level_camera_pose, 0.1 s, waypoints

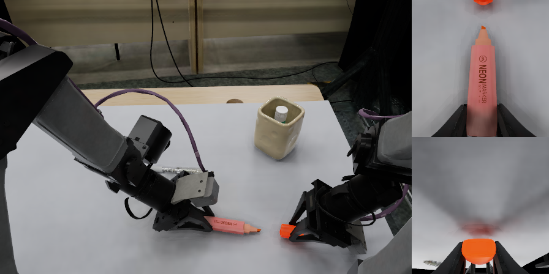R 162 554 319, -53 85 7, -16 -2 -99, 22. L 1 562 345, 77 63 -13, -14 -3 -99, 23. Camera 578, 0 70 71, 100 0 0
R540639330447585507484498401022 L500641336577563487486497401023

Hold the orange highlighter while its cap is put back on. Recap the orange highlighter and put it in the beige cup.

R539635331444583508485499401000 L502636336577563488486498401000
